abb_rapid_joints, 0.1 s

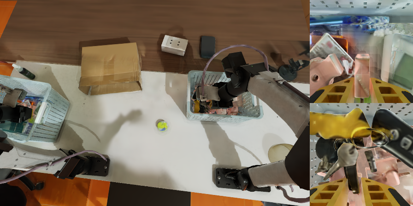R joints 15 100 67 -56 -15 -81, 287 -189 65, -5 26 -96, 99 12 -2, 13. L joints 64 105 67 -46 19 68, 198 598 42, 32 -4 -95, -8 -100 1, 15. Camera 53 0 719, 31 6 -95, 8 -100 -4
T_ROB_R: MoveAbsJ [14.8,99.5,66.8,-56.1,-14.8,-81.4], vmax, fine, tool0;
T_ROB_R: g_MoveTo 12.8;
T_ROB_L: MoveAbsJ [63.7,105.2,67.1,-45.7,18.7,67.6], vmax, fine, tool0;
T_ROB_L: g_MoveTo 14.6;

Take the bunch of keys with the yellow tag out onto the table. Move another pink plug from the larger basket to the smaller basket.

T_ROB_R: MoveAbsJ [14.3,98.1,70.6,-59.8,-15.0,-81.9], vmax, fine, tool0;
T_ROB_R: g_MoveTo 0.0;
T_ROB_L: g_MoveTo 0.0;
